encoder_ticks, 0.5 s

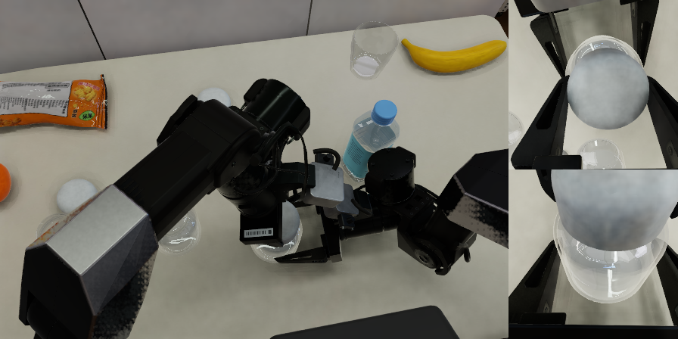R joints 30 121 -24 -74 54 -18, 241 -20 36, 3 97 -24, 100 -3 0, 76. L joints -49 129 -122 71 -17 51, 241 -14 93, -7 -33 -94, -98 20 0, 61. Camera 38 52 664, 44 -7 -89, -16 -99 0
2393,3430,1777,1211,2664,1839,76,1494,3518,664,2861,1854,2632,61

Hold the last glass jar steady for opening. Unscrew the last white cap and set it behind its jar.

2397,3428,1780,1205,2653,1839,59,1454,3424,848,2689,1961,2239,44
